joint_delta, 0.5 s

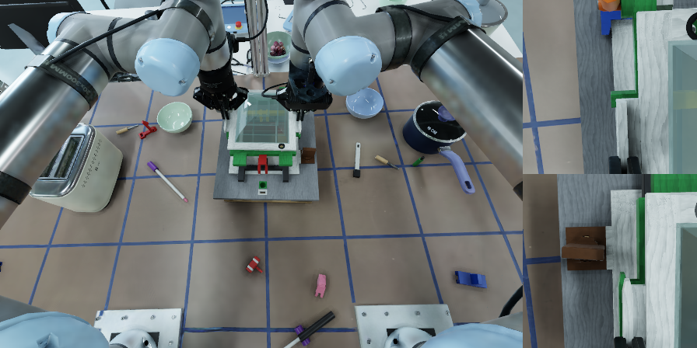R joints 102 -73 77 -96 -89 -164, 579 -106 279, 0 1 -100, 6 100 1, 6. L joints -105 -111 -72 -86 91 -10, 591 88 285, 1 2 -100, -7 -100 -2, 6. Camera 182 -28 795, 41 4 -91, -2 -100 -6

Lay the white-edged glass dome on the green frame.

R499500507493502498494 L499499493507499499494
